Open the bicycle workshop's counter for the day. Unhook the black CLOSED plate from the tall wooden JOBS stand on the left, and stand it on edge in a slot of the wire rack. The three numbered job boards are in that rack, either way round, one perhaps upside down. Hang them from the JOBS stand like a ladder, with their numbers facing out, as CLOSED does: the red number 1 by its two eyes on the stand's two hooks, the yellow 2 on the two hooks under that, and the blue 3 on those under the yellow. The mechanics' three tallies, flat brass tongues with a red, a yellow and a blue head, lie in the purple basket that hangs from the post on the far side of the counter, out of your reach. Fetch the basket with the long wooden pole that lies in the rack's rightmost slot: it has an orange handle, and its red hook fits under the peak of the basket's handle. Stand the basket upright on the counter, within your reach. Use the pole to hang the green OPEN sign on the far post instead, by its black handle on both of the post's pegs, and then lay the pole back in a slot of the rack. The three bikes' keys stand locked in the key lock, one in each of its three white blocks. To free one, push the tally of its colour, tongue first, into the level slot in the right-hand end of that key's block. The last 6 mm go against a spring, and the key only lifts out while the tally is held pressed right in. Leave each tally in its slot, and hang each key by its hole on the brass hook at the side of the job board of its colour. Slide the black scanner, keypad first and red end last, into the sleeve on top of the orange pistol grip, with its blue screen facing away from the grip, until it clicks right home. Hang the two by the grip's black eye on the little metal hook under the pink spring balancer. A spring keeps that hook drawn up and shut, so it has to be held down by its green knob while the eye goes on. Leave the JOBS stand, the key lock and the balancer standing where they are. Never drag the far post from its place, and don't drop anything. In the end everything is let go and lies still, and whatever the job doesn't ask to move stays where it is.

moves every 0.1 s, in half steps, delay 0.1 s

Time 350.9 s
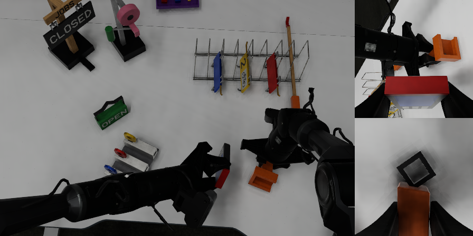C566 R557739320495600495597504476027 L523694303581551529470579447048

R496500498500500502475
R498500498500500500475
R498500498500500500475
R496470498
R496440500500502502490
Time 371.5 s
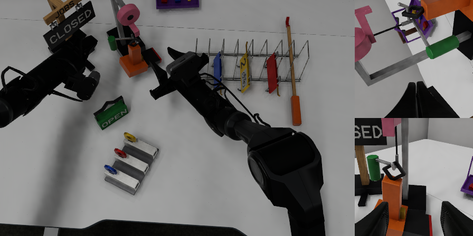C566 R492705380442519579580498559050 L452692382549535580459590486002

R604500499464532482500 L478508482470488463505
R604506499466532486500 L474506481472488461500
R604510499466532488500 L474506479472488461500
R602514499469530491495 L471506477472490461505
R602516499469530493495 L469504477470490463505
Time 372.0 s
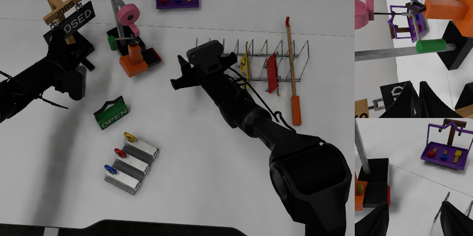C566 R510704380462542582591499542049 L446694379551538578486592464008

R603516501472528497495 L467504477470490463505
R601514501474528499500 L467504475470490463500
R599510501476528501500 L465502476472488461500
R597510500478528502500 L465502478472488461500
R596510496476528505500 L466500480472488461505
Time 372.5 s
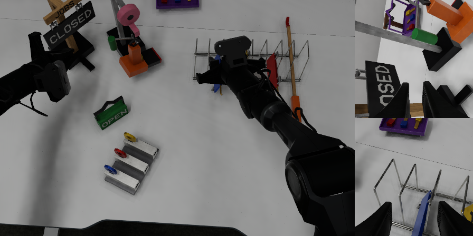C566 R529709380479559578597502524044 L438695375554540574513583446013

R596510492476528505500 L466500482470490461505
R595510486473526509495 L466500484470490463505
R592508480473526511495 L466500486470490463500
R590506472471524513494 L469496491470490463505
R587506466470524517500 L469494495472490461500
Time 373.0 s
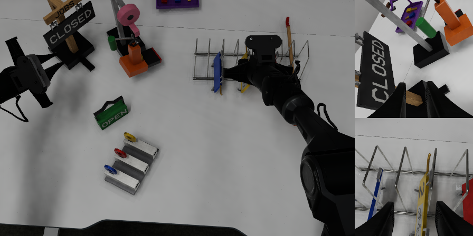C566 R547713378490572569599509505038 L431696372557541571538563433020

R582502459468524522500 L470494503472490461500
R577498451467522526500 L471496507472488463500
R566500459469514526495 L471496515470488463505
R557502470475506525495 L474494519470488463505
R542512493484492516494 L478494522474490467505
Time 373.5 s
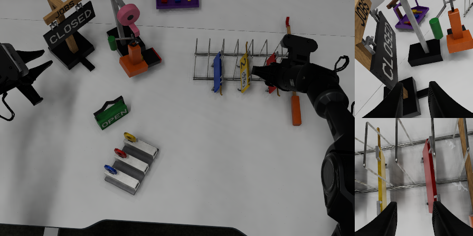C566 R563715371488584554597522487033 L424695373561539569558536427025

R529522507489484507500 L484494522479492472500
R519530512490480503500 L490496519483494478500
R513526511492482501500 L492496517488496481500
R511516505494488501500 L495498513493498489500
R506508499496494502500 L496498515493498489500
